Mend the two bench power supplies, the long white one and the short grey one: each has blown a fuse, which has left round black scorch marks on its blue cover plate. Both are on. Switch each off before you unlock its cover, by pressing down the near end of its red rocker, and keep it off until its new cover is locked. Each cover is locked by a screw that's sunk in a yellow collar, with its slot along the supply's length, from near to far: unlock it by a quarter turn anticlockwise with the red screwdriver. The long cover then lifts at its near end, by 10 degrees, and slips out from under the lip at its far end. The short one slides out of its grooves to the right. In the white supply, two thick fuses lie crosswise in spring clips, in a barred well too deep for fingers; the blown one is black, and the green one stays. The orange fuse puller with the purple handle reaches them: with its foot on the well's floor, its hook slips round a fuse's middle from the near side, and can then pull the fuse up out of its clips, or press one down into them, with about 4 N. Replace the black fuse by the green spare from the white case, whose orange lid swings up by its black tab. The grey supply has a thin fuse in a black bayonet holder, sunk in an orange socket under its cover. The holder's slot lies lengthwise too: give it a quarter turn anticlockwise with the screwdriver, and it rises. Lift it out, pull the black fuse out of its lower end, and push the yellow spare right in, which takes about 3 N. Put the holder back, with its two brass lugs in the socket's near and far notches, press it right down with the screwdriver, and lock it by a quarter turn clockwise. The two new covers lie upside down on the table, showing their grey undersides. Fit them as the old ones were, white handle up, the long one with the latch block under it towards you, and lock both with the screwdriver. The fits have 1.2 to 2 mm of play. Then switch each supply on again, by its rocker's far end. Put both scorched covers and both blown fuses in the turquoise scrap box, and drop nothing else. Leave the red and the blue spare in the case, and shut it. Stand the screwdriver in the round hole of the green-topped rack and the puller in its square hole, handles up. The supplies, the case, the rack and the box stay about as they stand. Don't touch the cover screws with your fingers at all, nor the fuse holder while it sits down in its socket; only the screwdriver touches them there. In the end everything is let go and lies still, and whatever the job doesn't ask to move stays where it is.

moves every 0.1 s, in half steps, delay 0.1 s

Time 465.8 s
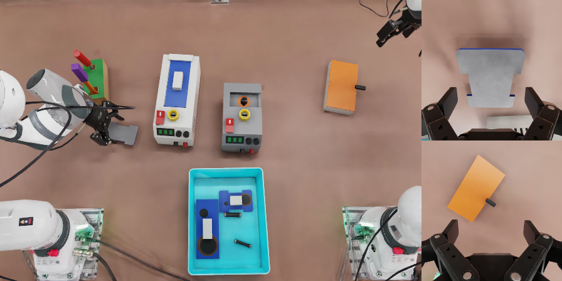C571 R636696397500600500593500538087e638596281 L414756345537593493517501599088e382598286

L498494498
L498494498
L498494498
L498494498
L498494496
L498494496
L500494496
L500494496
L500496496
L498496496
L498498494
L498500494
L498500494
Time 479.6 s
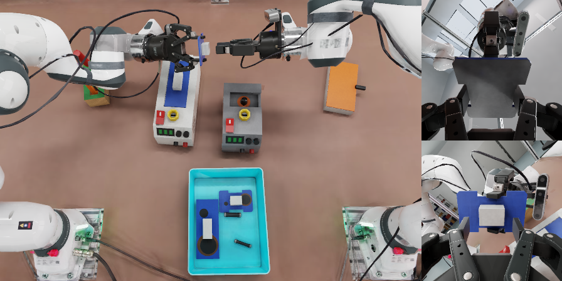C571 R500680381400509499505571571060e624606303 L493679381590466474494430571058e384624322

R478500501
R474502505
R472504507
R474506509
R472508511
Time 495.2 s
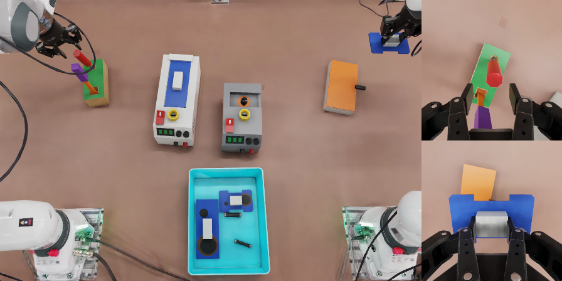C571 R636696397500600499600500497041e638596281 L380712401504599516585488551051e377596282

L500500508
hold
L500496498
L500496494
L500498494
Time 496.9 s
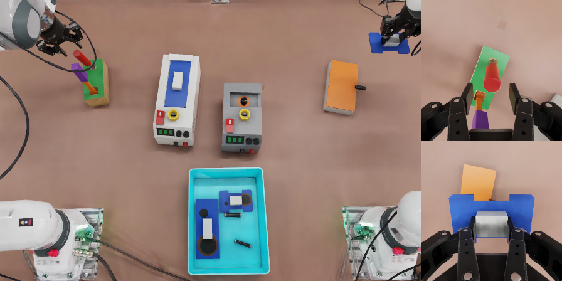C571 R636696397500600500600500497041e638596281 L380712403504599516585488552051e377597284

hold
hold
hold
hold
hold
hold
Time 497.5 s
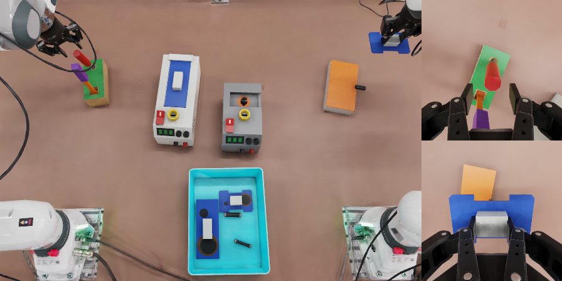C571 R636696397500600500600500497041e638596281 L380712402504599516585488552051e377597283

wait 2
L502512504500502502500
L504524508
L504534510
L504544514
L503550520
L503554522
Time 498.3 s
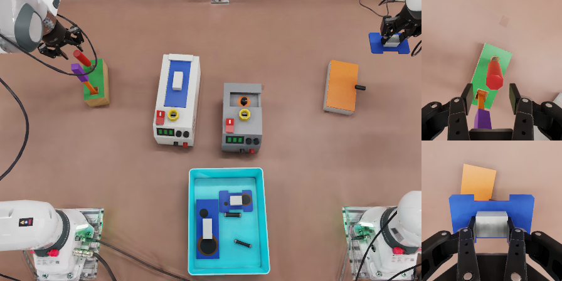C571 R636696397500600500600500497041e638596281 L380715401503599515586489551051e377597284

L503546524
L503542524
L503536522
L503534522
L503528522
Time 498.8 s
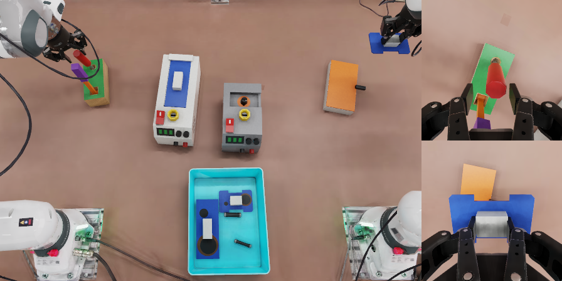C571 R636696397500600500600500497041e638596281 L380720402503599515586489551051e377598287

L503528522
L503528522
L503528520
L503526520
L503526520
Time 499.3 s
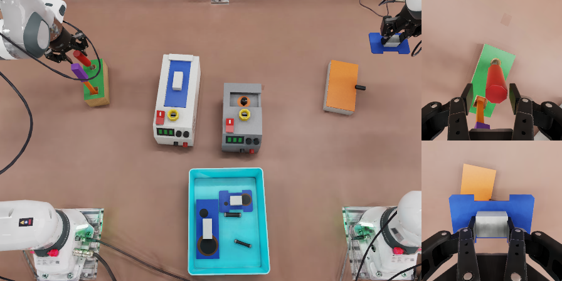C571 R636696397500600500600500497041e638596281 L380722402503599515586489551051e377599289

L503524520
L503522520
L503520520
L503518518
L503516518
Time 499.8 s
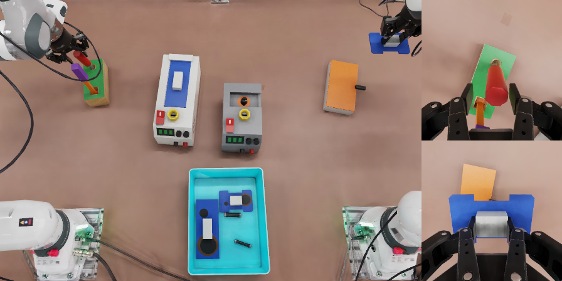C571 R636696397500600500600500497041e638596281 L380724402503599515586489551051e376599290

L503514518
L504510516
L504504512500500500460
L502500508500500502460
L500498504500500502460
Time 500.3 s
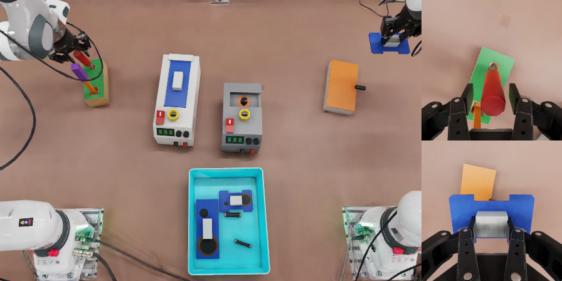C571 R636696397500600500600500497041e638596281 L381726405503599516585489551034e376600292

L498496500500500500467
L498496498500500500474
L498496498500500500474
L498496498500500500474
L498496498
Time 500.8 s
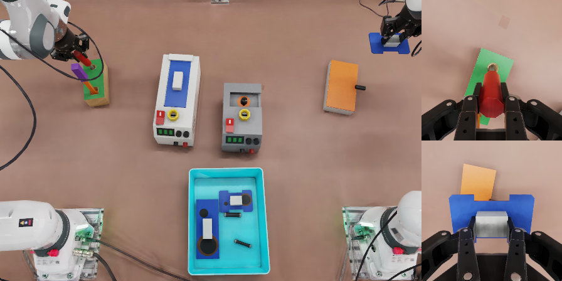C571 R636696397500600500600500497041e638596281 L381726405503599516586490551027e377600292

L498496498
L498496498
L498496498
L498496498
L498496498
L500496496
L500498496
L500498496
L500498496
L500498496
L500498496
L500498496
L500498496
L500498496
L500498496
L500500496
L502500496
L502502496
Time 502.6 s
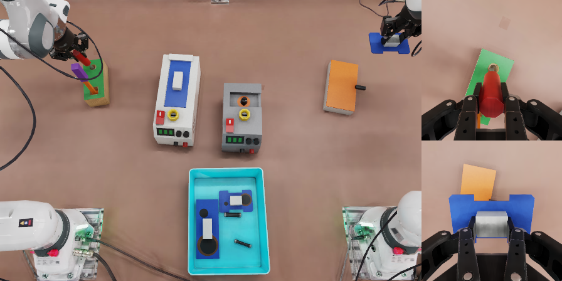C571 R636696397500600500600500497041e638596281 L381725405503599516585490551027e377600292

L502502496
L502502496
L502502496
L502502496
L502502496
L502502496
L502502496
L502502496
L502502496
L502502498
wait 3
L500496500
L500490500
L500478498
L500466498
L500454498
L500444500
L500440502
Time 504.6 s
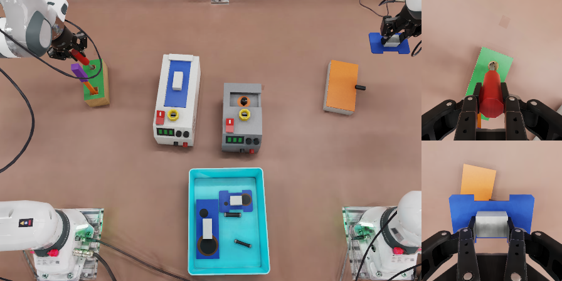C571 R636696397500600500600500497041e638596281 L381721403503599515586490551027e377599289

L500438504
L500436506
L500436510
L500420514
L499404518
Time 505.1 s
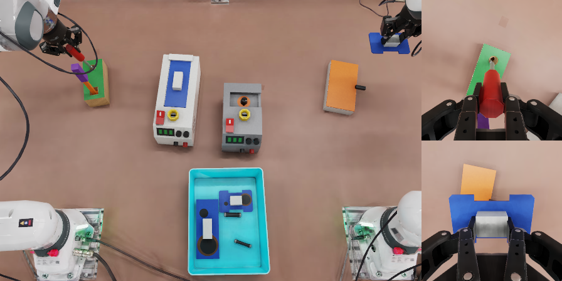C571 R636696397500600500600500497041e638596281 L381712401503599515586490551027e377597283

L509390520
L517382523
L547408523502498500490
L571438524
L591464525500492500490
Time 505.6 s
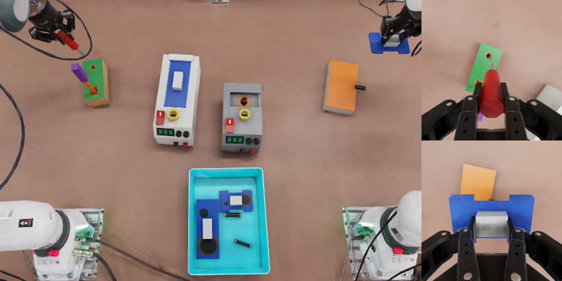C571 R636696397500600500600500497041e638596281 L386694401503599515586490549027e378595276

L571484524500492500490
L569488528500492500490
L567488532500490500490
L577488534500490500490
L565490538500490502490
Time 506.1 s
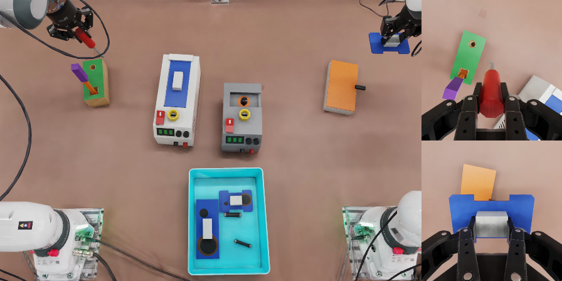C571 R636696397500600500600500497041e638596281 L400692400504599514585489551027e380595275

L569492540498492502490
L573494540498492502490
L581494542500490504490
L565496542500492504490
L569496540500492504490
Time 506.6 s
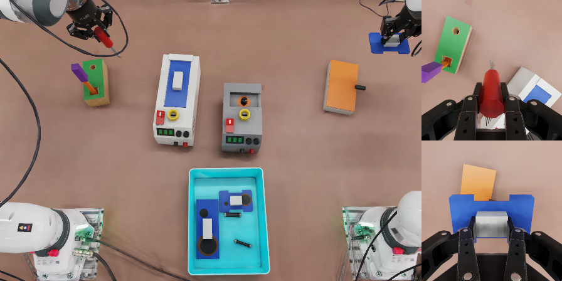C571 R636696397500600500600500497041e638596281 L417690399506599512584488553027e382595278

L571494538500492504490
L579492538500490506490
L563494538502490506490
L569494536502492506490
L571496532502492504490
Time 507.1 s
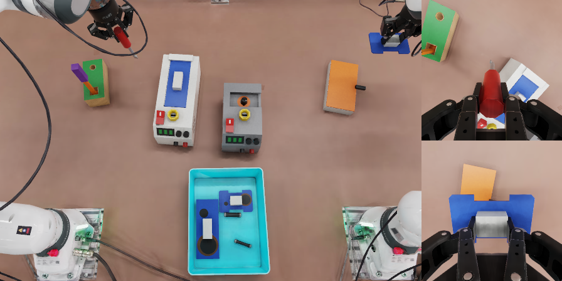C571 R636696397500600500600500497041e638596281 L431689398506599511583489555027e385596281

L581494530500490504490
L565496532502490504490
L569494532502490504490
L573496528502492504490
L583494524502490504490
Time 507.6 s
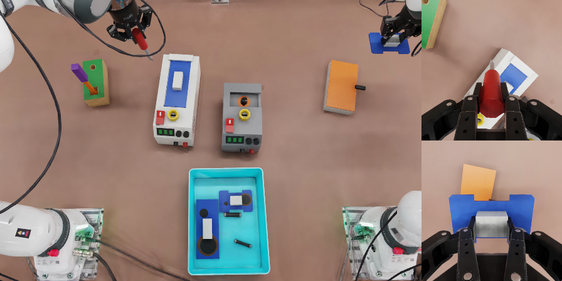C571 R636696397500600500600500497041e638596281 L444688396506599510582489556027e387597284

L567496528502492504490
L571496526502492504490
L575496524502490504490
L583496520502490504490
L569496524502490504490
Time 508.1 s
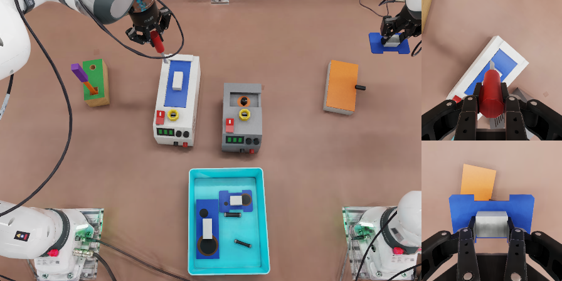C571 R636696397500600500600500497041e638596281 L459687392506599508581490558027e391599286

L573496520502490504490
L575496520502490504490
L586496517502490504490
L571498522504490502490
L576498518504490502490
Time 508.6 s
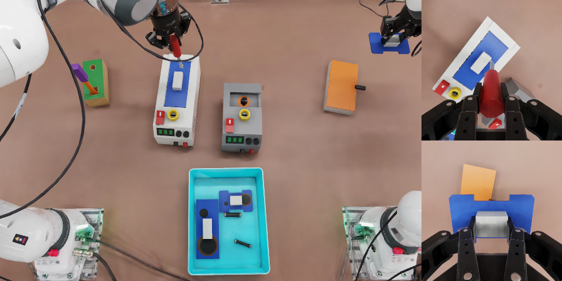C571 R636696397500600500600500497041e638596281 L473686387506600507580491560027e395601289

L576498516504490502490
L584496510502490502490
L570496516502490502490
L574498514502490502490
L578498512504488502490
